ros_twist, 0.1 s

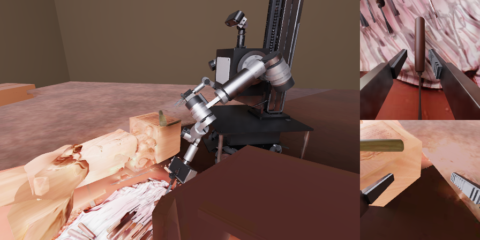R 317 -399 294, 79 0 -62, 0 -100 0, 92. L 413 297 35, 50 29 -81, 42 -91 -7, 34. Camera 436 1045 702, -10 -93 -34, -99 10 0

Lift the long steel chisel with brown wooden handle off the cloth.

right_twist: {linear: {x: 0.000, y: 0.000, z: 0.000}, angular: {x: 0.00, y: 0.00, z: 0.00}}
right_gripper: {position: 0.092}
left_twist: {linear: {x: -0.004, y: 0.001, z: -0.005}, angular: {x: 0.00, y: 0.00, z: 0.00}}
left_gripper: {position: 0.034}
